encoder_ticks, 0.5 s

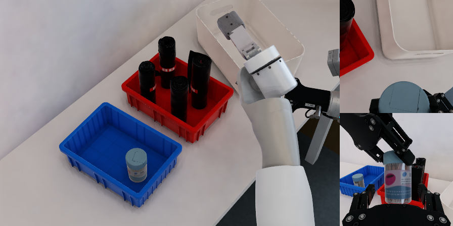R joints 0 12 -25 -105 9 11 -1, 511 -30 185, 90 44 -5, 44 -90 0, 72. L joints -55 22 44 -88 -114 57 51, 539 -17 227, 40 -54 -74, -41 -83 39, 49. Camera 161 683 1048, 42 -47 -78, -74 -67 0
2043,2186,1766,856,2156,2169,2032,72,1421,2300,2552,1051,749,2699,2625,49

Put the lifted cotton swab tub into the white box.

2044,2185,1766,856,2156,2169,2031,69,1392,2332,2614,1019,703,2650,2629,5
